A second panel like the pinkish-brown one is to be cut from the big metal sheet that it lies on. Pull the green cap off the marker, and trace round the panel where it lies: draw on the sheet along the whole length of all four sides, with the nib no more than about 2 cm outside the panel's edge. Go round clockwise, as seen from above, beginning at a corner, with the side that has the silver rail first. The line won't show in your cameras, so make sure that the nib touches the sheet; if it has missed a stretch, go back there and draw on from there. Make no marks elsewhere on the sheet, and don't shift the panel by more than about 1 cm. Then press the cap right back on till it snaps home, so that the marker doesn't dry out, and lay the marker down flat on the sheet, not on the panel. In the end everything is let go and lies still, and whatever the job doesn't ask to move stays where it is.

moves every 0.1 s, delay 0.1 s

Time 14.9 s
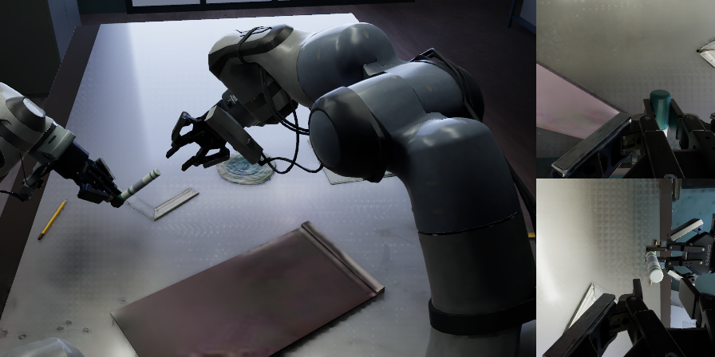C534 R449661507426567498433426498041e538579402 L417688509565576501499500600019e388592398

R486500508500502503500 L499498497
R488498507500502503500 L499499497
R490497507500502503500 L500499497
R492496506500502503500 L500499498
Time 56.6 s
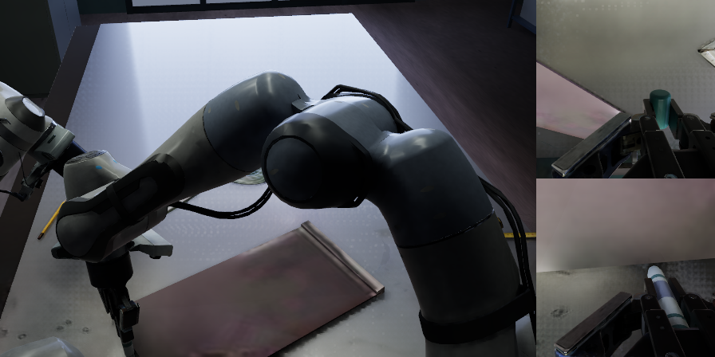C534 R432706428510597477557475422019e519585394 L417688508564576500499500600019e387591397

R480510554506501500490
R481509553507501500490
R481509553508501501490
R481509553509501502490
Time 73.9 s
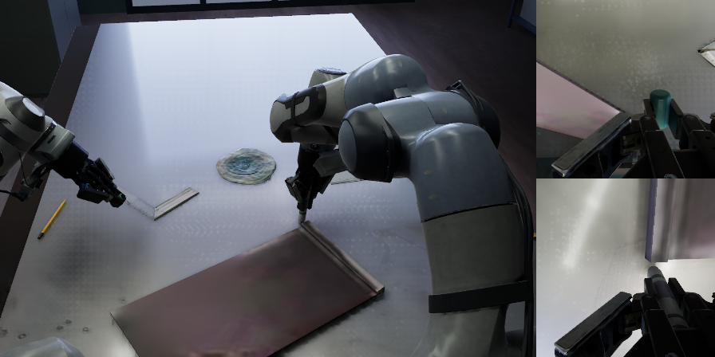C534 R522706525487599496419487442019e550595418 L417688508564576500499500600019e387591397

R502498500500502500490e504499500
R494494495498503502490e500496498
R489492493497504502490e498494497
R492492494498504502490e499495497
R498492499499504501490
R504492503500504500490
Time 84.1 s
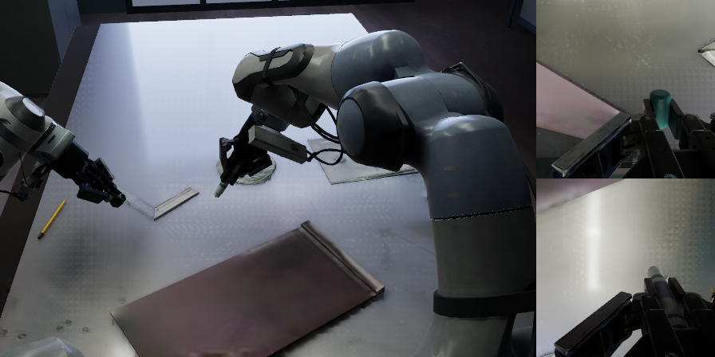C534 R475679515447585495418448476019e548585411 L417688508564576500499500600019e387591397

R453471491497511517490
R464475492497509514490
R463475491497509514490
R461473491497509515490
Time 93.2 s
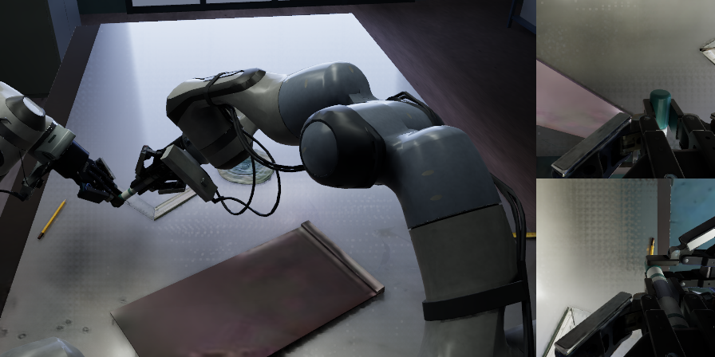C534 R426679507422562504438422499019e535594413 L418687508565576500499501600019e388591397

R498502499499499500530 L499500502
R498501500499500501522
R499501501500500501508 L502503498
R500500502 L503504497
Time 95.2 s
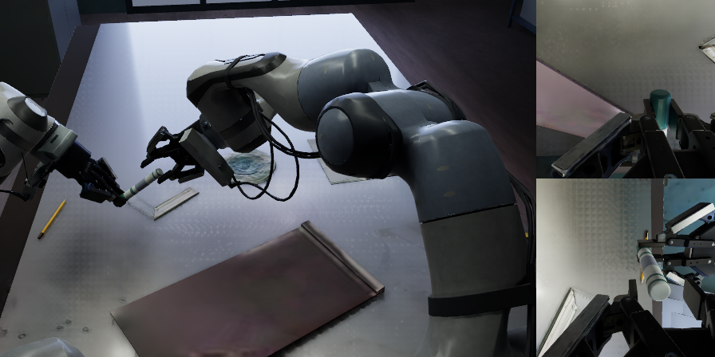C534 R435670511420560504440420498049e541589412 L418688508565576500499500600019e388591397

R540466484 L489512500500499506490
R539464484 L493516500500499511490
R538465485 L495519500500498514490
R539463486 L498520499499498518490
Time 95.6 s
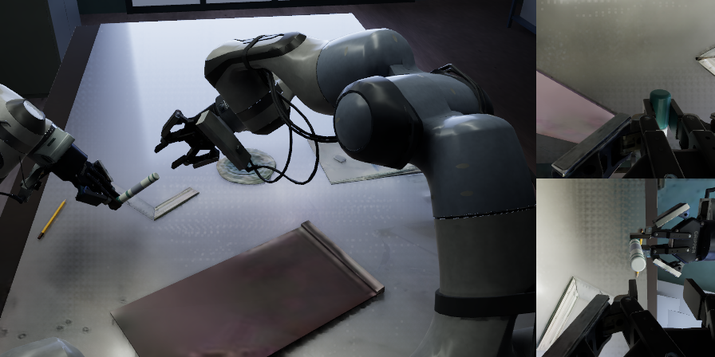C534 R444660511420560503440420497049e546582408 L416691509562579502498499600019e388591398

R541462486 L498519498498497520490
R540465487498502498500 L498516497498496520490
R532476487498502497500 L497518497498495522490
R524488487498502497500 L496521496498495525490
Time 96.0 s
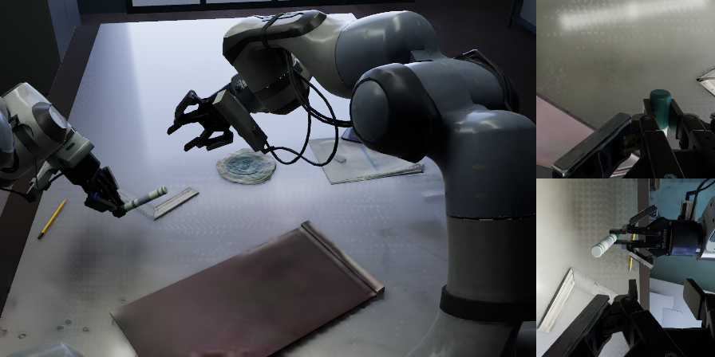C534 R452648511420559503441420495049e550577404 L417697509548588502497499600019e394589399

R516497488497503497500 L495524496499495527490
R513502489497503497500 L497524497499495527490
R512502490497503497500 L497523497499495527490
R512500491497503497500 L496522498500495527490
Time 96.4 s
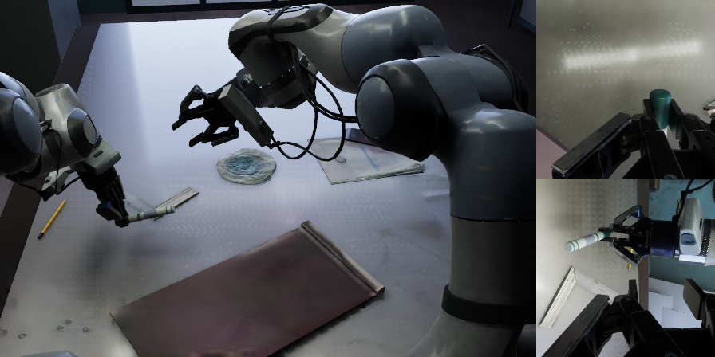C534 R454647510420560503440420495049e551575402 L417704508525597501494500600019e402587400

R511498492498503498500 L495522499500495520490
R508498493 L495520500500496513490
R504498495 L493519500500497507490
R500500497 L490515502500498504490
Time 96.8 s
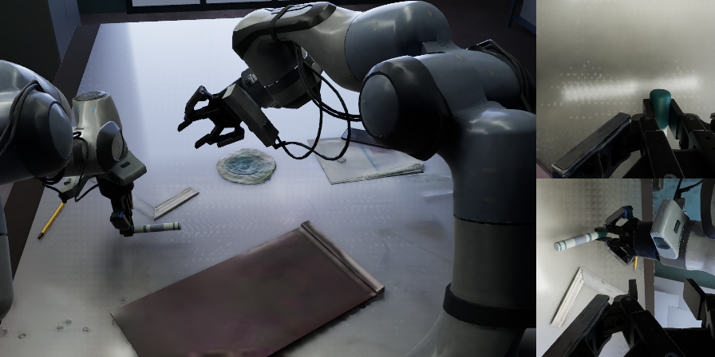C534 R457646508421562504438421498049e552573400 L418710507507600500492500600019e410587403

R497501500 L491515503501498503490
R496502502 L494515504501498503490
R497501503 L496516504501499503490
R498501504 L497516504
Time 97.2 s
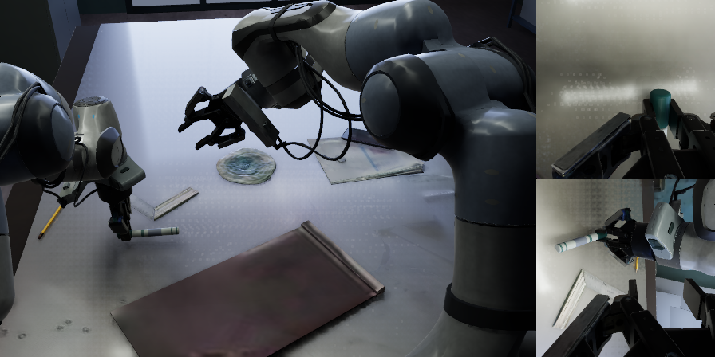C534 R457646506422562503438422499049e552571399 L417713507506600501491500600019e410588403

R499501505 L497517504
R499501504 L497517504
R498501504 L497514504500498502490
R498501504 L496510505500498502490
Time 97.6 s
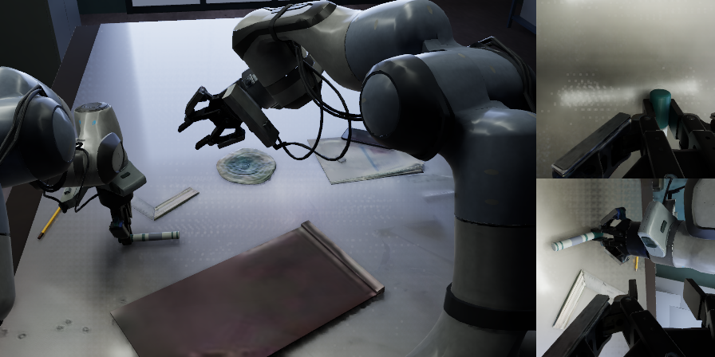C534 R457646507421562503438421499049e552571399 L417716507506600501492500600019e410589404

R498501504 L496507505500498502490
R498501503 L497505506500498502490
R498500503 L497505506500498502490
R498499503 L497505506500498502490
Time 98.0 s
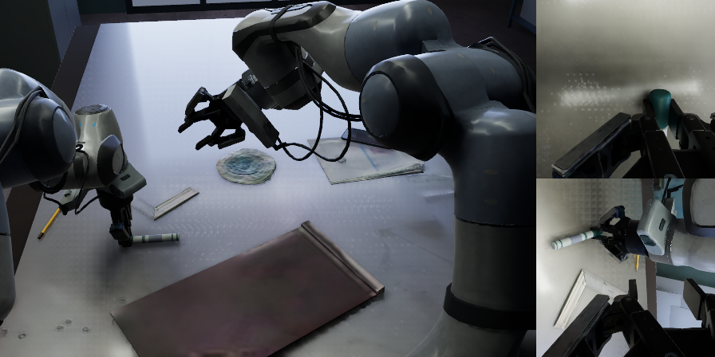C534 R457647507422562504438421499049e552572399 L417717506506600500491500600019e410590404

R498499502 L497505506
L498505506
L500504505
L500503503
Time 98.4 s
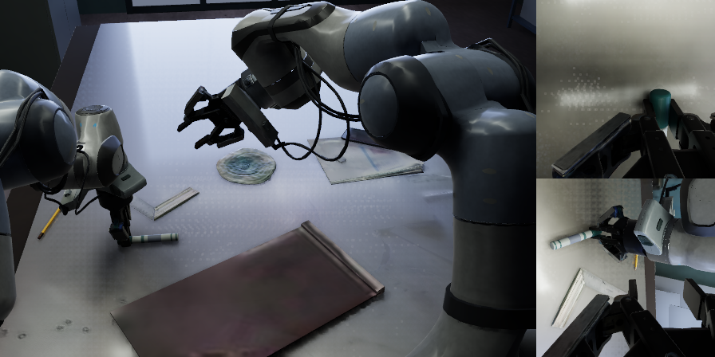C534 R457647508421562504438421499049e551572400 L416717508505600501490500599019e410591405

L500503500
L500503499
L500503498
L500502498
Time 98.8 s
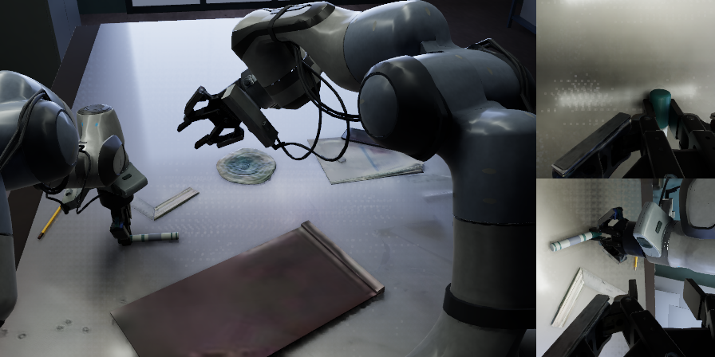C534 R457647508421561504438421498049e551572400 L416717508504600501490499599019e411591405

L500502498
L500502498
L500502498
L500502498
L500502498
L500502498500500500532
L500502498500500500532
L500502498500500500532
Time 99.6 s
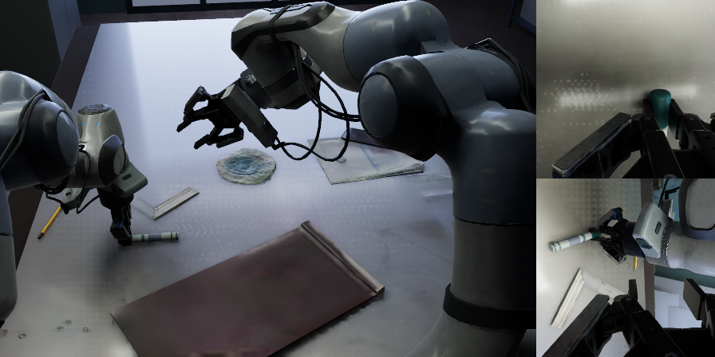C534 R457647508421561504438421498049e551572400 L416718508504600501490500599024e411592405

L500500500500500500520
L500500500500500500508
L500498500
L500498500
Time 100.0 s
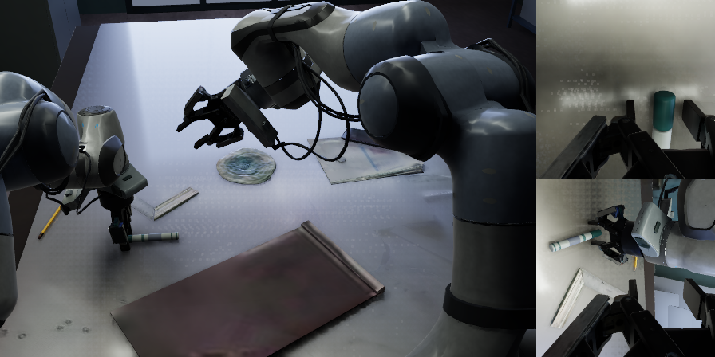C534 R457647508421561504438421498049e551572400 L416718508504600500490501599050e411592405

L500484500
L500470500
L500447500
L500425500
L502409498
L503424495
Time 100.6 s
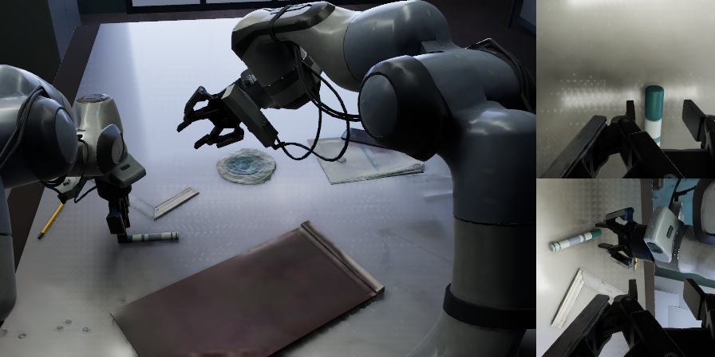C534 R457647508421561504438421498049e551572400 L415709509503600499490501599050e411589404

L505425493
L505449492
L506467492500499497500
L507480493500499496500
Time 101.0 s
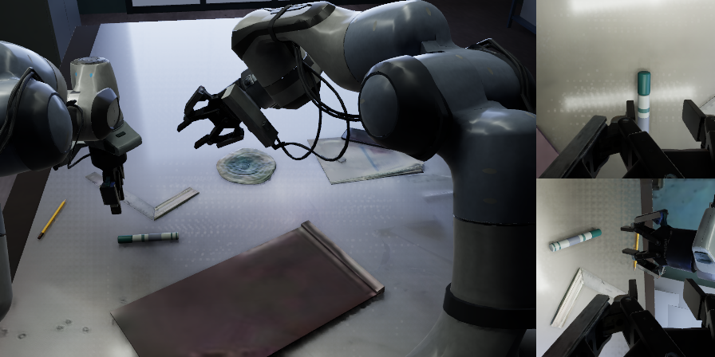C534 R457646508421561504439421498049e551572400 L414692509501600500490501600050e412582398

L507487493500499496500
L507488494501499496500
L507488494501499496500
L506488494501500497500
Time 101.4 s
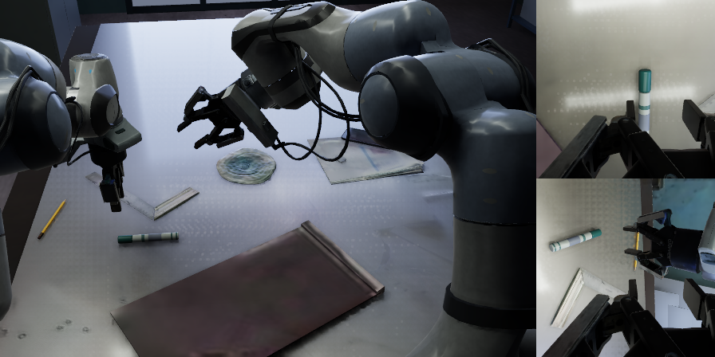C534 R457647508421561504439421499049e551572400 L415691509502600499490501599050e412581398

L503489494
L501492494
L500496495
L500499497
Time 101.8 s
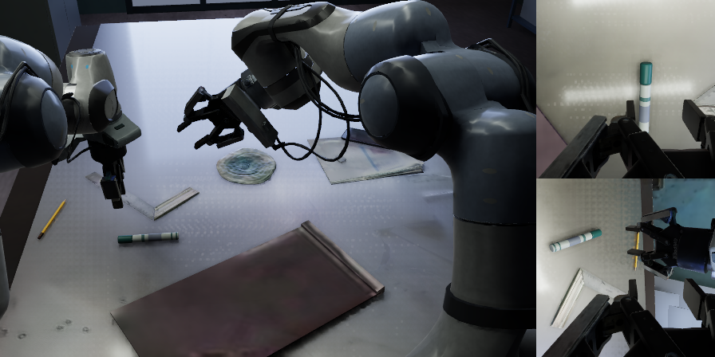C534 R457647508421561504439421499049e551572400 L416688508504600500489500599050e412579396

hold
L500503502
L500502503
L500502504
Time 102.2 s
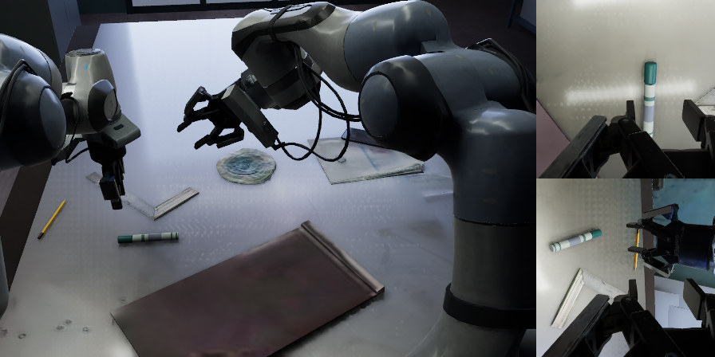C534 R457647508421561504439421499049e551572400 L416687507504600500490501599050e412578395

L500501504
L500501504
L500502504
L500502503
L500502503
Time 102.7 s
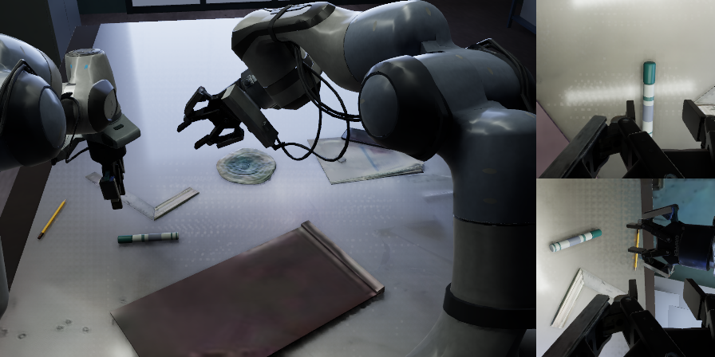C534 R457647508421561504439421499049e551572400 L416687507504600500490500600050e412578395

L500502503
L500502502
L499501502
L499501502
L499500502
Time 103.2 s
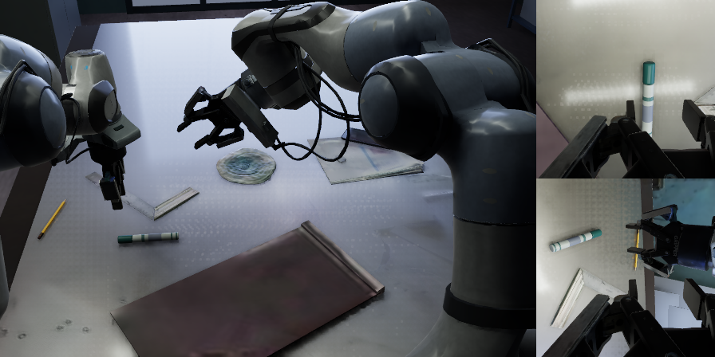C534 R457647508421561504439421499049e551572400 L416688507504600500490500600050e412578395

L500499502
L500499502
hold
hold
hold
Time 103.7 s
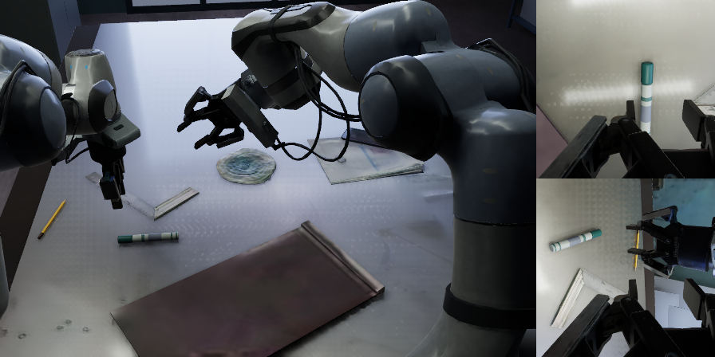C534 R457647508421561504439421499049e551572400 L416688508504600501490500599050e412578396

hold
hold
hold
hold
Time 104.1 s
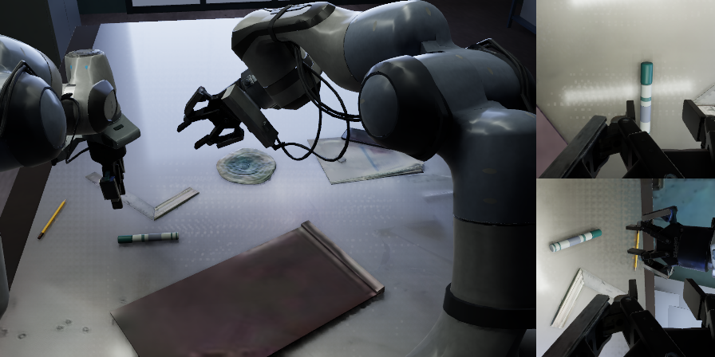C534 R457647508421561504439421499049e551572400 L416688508504600501490500599050e412579396

hold
hold
hold
hold
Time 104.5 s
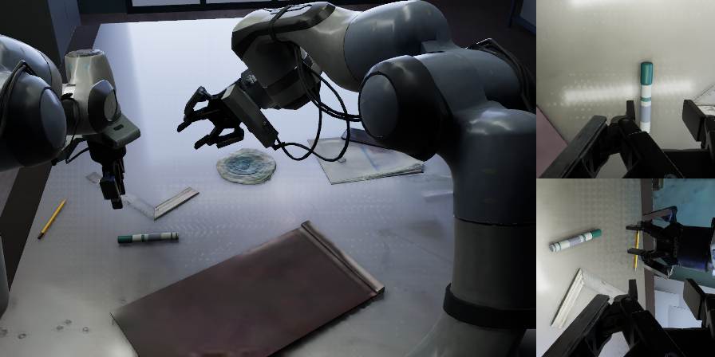C534 R457647508421561504439421499049e551572400 L416688508504600501490500599050e412579396

hold
hold
hold
hold
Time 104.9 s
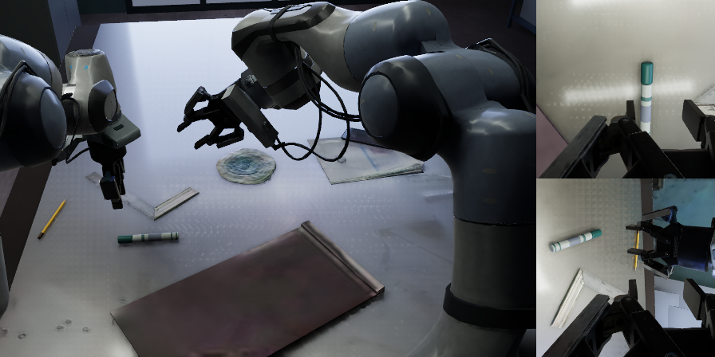C534 R457647508421561504439421499049e551572400 L416688508504600500490500600050e412579396

done
